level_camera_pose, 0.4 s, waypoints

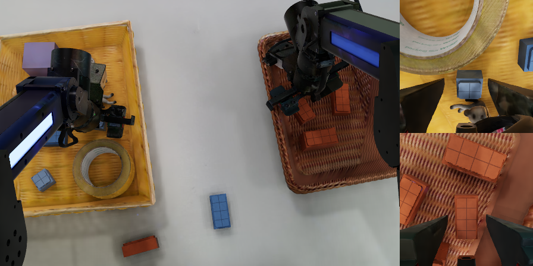R 205 766 262, 9 98 -17, -88 0 -48, 51. L -202 775 227, 2 99 15, -99 0 13, 55. Camera 802, 0 97 26, 100 0 0
R551691316509598483412500452051 L450694307502599515401500513055

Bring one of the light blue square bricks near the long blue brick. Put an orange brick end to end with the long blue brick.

R551694316509598484412500452040 L449694307502599515401500513006
